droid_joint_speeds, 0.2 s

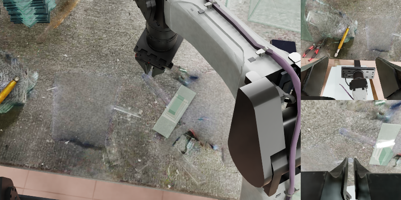R joints 33 116 96 -64 8 54, 323 -8 82, 17 -5 -98, -35 -94 -1, 10. L joints 12 86 110 -88 4 10, 272 278 296, 43 1 -90, 1 -100 -1, 87. Camera 1 2 699, 38 -2 -93, 13 -99 8

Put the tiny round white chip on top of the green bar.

[-0.10, -0.51, -0.66, 0.16, -0.01, -0.09, 1.00, 0.00, 0.00, 0.00, 0.00, 0.00, 0.00, 0.00]
